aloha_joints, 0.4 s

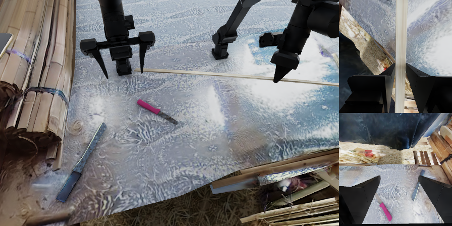R joints 1 70 74 -45 1 0, 349 -227 289, 76 0 -65, 1 -100 1, 86. L joints 0 115 127 -86 13 134, 423 198 240, 26 -22 -94, -67 67 -33, 18. Camera 824 -221 690, -61 15 -78, 24 97 0
[0.003, 2.011, 2.208, -1.505, 0.218, 2.330, 0.21, 0.017, 1.220, 1.289, -0.785, 0.012, -0.008, 1.00]

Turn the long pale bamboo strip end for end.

[0.029, 2.023, 2.204, -1.522, 0.237, 2.440, 0.00, 0.017, 1.220, 1.289, -0.785, 0.012, -0.008, 1.00]
